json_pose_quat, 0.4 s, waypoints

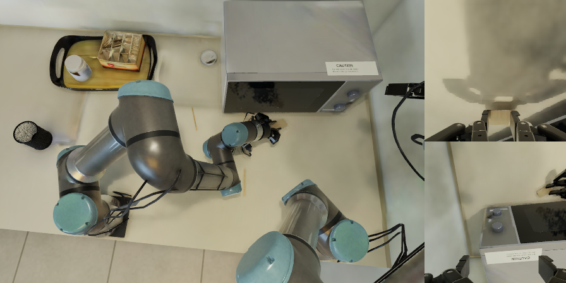R 379 -462 428, 48 0 -88, 0 100 0, 88. L 416 -230 27, 42 -61 -67, 82 57 0, 32. Camera 11 9 1012, 30 1 -95, 9 -100 1
{"right": {"position": [0.379, -0.462, 0.428], "rotation": [0.248, -0.001, 0.969, 0.001], "gripper": 0.088}, "left": {"position": [0.416, -0.230, 0.027], "rotation": [0.359, 0.424, 0.810, -0.188], "gripper": 0.032}}

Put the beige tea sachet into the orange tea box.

{"left": {"position": [0.382, -0.080, 0.095], "rotation": [0.283, 0.366, 0.872, -0.162], "gripper": 0.015}}
